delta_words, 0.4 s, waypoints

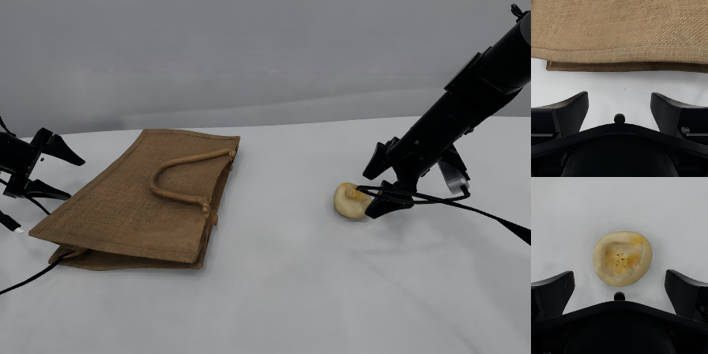R 177 340 362, -46 89 9, 25 4 97, 100. L -423 330 427, 48 83 28, 1 32 -95, 76. Camera 393, -3 63 77, 100 5 0

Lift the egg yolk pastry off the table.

R left 10 down 19 away 5 tipaway 1 L right 5 down 18 near 1 tipleft 1 close 1
